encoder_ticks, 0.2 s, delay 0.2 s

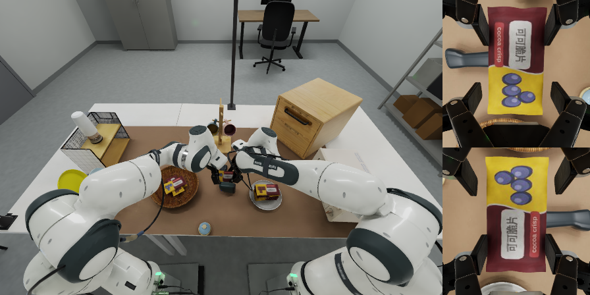R joints 18 -6 15 -131 31 133 -76, 415 -23 158, -3 41 -91, 100 3 -2, 66. L joints -26 -7 -13 -128 -16 129 60, 413 40 157, -1 -21 -98, -100 -4 1, 87. Camera -81 17 964, 65 1 -76, 1 -100 -1
2253,1978,2217,563,2400,3564,1186,66,1749,1973,1906,588,1861,3514,2736,87

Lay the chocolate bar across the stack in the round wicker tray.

2253,1978,2217,562,2400,3564,1186,26,1749,1966,1905,583,1858,3513,2740,88
